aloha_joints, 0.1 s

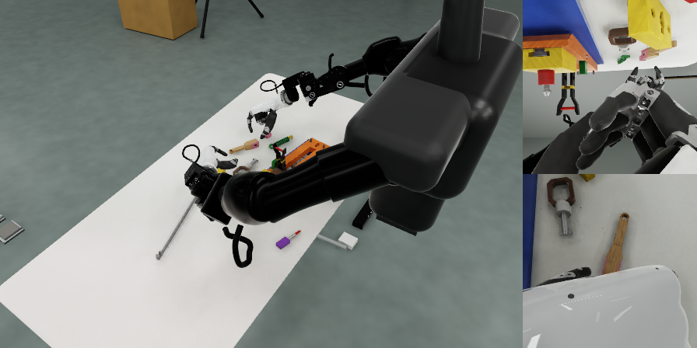R joints 56 -8 15 46 -77 3 -25, 544 -126 46, 12 56 -82, 98 -19 1, 41, tips -36 112 224, -30 171 204, -40 120 158, -60 125 150, -80 130 142. L joints -54 27 -2 -53 54 0 -26, 476 93 118, -12 -95 -29, 99 -14 5, 34, tips 36 120 223, 31 170 207, 41 123 159, 61 128 151, 82 134 144. Camera -118 796 841, 43 -62 -65, -82 -57 0
[-0.941, 0.470, -0.029, -0.930, 0.950, -0.008, -0.456, 0.36, 0.036, 0.120, 0.223, 0.031, 0.170, 0.207, 0.041, 0.123, 0.159, 0.061, 0.128, 0.151, 0.082, 0.134, 0.144, 0.969, -0.131, 0.264, 0.795, -1.337, 0.048, -0.428, 0.43, -0.036, 0.112, 0.224, -0.030, 0.171, 0.204, -0.040, 0.120, 0.158, -0.060, 0.125, 0.150, -0.080, 0.130, 0.142]

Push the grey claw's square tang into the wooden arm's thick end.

[-0.941, 0.470, -0.029, -0.930, 0.950, -0.008, -0.456, 0.43, 0.036, 0.120, 0.223, 0.031, 0.170, 0.207, 0.041, 0.123, 0.159, 0.061, 0.128, 0.151, 0.082, 0.134, 0.144, 0.964, -0.105, 0.260, 0.751, -1.346, 0.042, -0.406, 0.42, -0.036, 0.112, 0.224, -0.030, 0.171, 0.204, -0.040, 0.120, 0.158, -0.060, 0.125, 0.150, -0.080, 0.130, 0.142]
